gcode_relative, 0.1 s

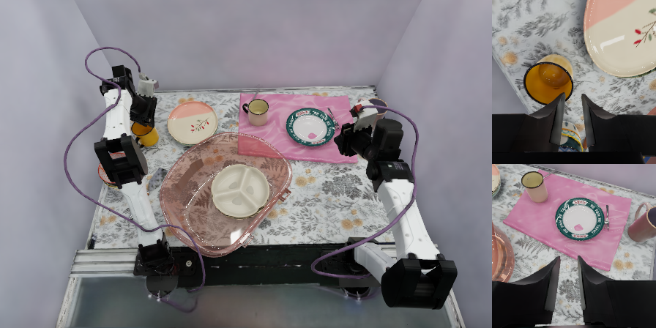R 334 -265 233, 87 31 -39, 34 -94 0, 24. L 494 403 123, 39 -12 -91, -26 -97 1, 26. Camera -183 16 952, 51 2 -86, 0 -100 -3

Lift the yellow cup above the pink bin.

T1 G91 G1 X0.0 Y0.0 Z0.0 A0.0 B0.0 C0.0 S23.8
T2 G91 G1 X1.2 Y0.9 Z-4.3 A0.2 B-0.2 C-0.1 S26.1
